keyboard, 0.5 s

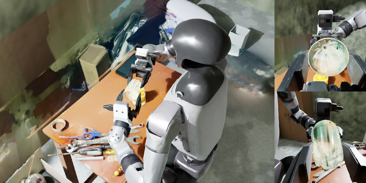R -15 875 798, -31 0 -95, -95 2 31, 42. L -27 878 756, 28 -25 93, 96 -1 -29, 52. Camera 1049, -1 75 66, 100 1 0

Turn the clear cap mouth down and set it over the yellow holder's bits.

R> x16 L> d1 z14
